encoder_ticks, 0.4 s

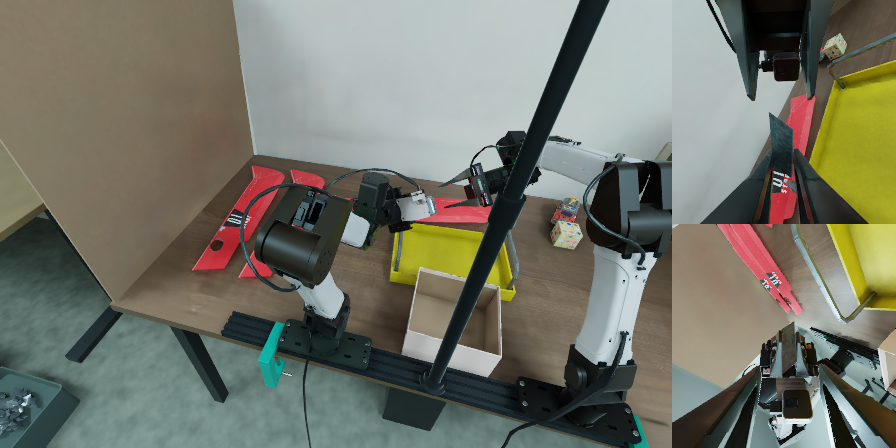R joints 20 115 99 -57 -64 57, 350 39 232, -19 89 -42, -56 -45 -70, 45. L joints -12 70 22 34 28 53, 335 103 202, 76 -62 -21, -55 -43 -71, 16. Camera -355 126 725, 72 20 -67, 27 -96 0
2273,3360,3170,1397,1319,2699,45,1914,2843,2303,2437,2365,2651,16

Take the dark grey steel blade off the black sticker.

2273,3355,3171,1398,1318,2699,45,1913,2842,2303,2438,2365,2651,0
